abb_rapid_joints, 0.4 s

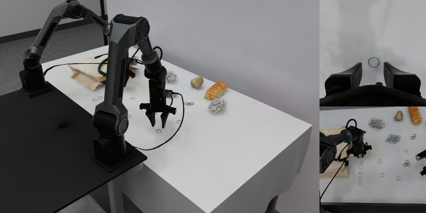R joints 14 113 -45 -2 29 -10, 268 -214 41, 3 -4 -100, -49 87 -4, 36. L joints -21 131 -82 8 50 -42, 372 186 29, -5 9 -100, -28 95 10, 21. Camera -383 -967 727, 56 64 -52, 75 -66 0
T_ROB_R: MoveAbsJ [13.8,112.7,-45.3,-1.8,28.8,-10.1], vmax, fine, tool0;
T_ROB_R: g_MoveTo 35.7;
T_ROB_L: MoveAbsJ [-21.5,130.7,-81.6,8.3,50.2,-42.4], vmax, fine, tool0;
T_ROB_L: g_MoveTo 21.2;

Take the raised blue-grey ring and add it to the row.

T_ROB_R: MoveAbsJ [13.7,113.5,-44.5,-2.2,27.7,-9.7], vmax, fine, tool0;
T_ROB_R: g_MoveTo 37.0;
T_ROB_L: MoveAbsJ [-21.5,131.8,-80.6,9.2,46.1,-43.4], vmax, fine, tool0;
T_ROB_L: g_MoveTo 14.0;
